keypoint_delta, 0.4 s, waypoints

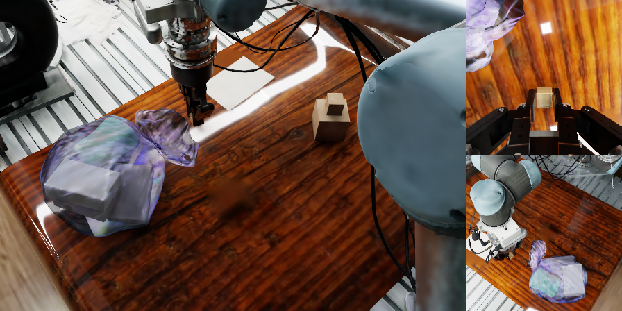R -64 713 618, 0 100 0, -43 0 90, 25. Camera 733, 1 81 59, 100 -1 0

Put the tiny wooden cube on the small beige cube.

R500501501491500520513500475
